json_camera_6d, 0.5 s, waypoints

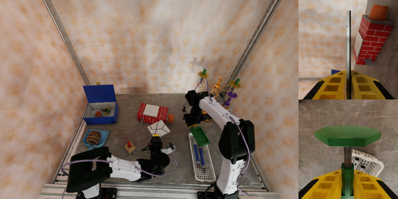R 259 160 800, 1 70 71, 97 -19 17, 14. L 40 205 709, 6 -65 75, 14 75 64, 5. Camera 823, -1 -69 -72
{"right": {"position": [0.259, 0.160, 0.800], "rotation": [-0.257, -0.687, 0.680, 0.966, -0.191, 0.172], "gripper": 0.014}, "left": {"position": [0.040, 0.205, 0.709], "rotation": [0.989, -0.062, -0.137, 0.137, 0.755, 0.642], "gripper": 0.005}}

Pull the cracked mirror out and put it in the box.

{"right": {"position": [0.259, 0.160, 0.800], "rotation": [-0.258, -0.687, 0.680, 0.966, -0.192, 0.172], "gripper": 0.000}, "left": {"position": [-0.155, 0.125, 0.774], "rotation": [0.839, -0.521, 0.160, 0.374, 0.764, 0.525], "gripper": 0.000}}
